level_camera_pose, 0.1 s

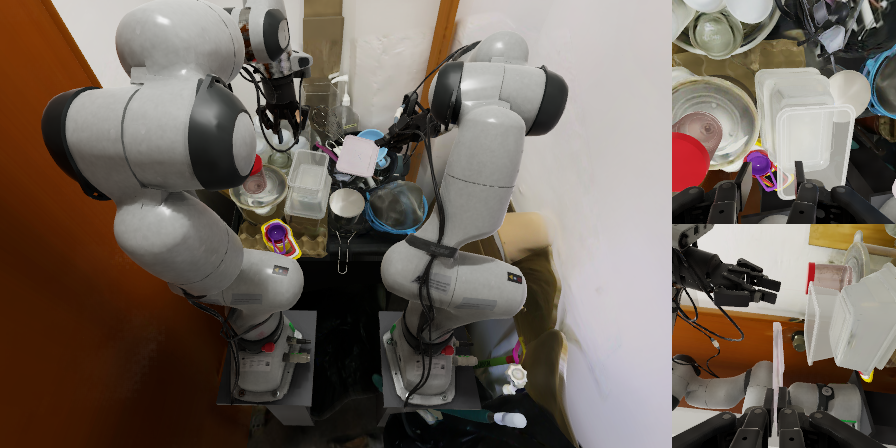R 110 630 754, -87 0 -49, -7 99 11, 7. L -137 597 739, 5 99 -14, 98 -8 -16, 40. Camera 959, -1 80 60, 100 2 0
R527657439413500451493599511007 L466649435505599486598492484040

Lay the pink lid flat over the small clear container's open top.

R513659440414500448493599511000 L465640439505599484598492484040
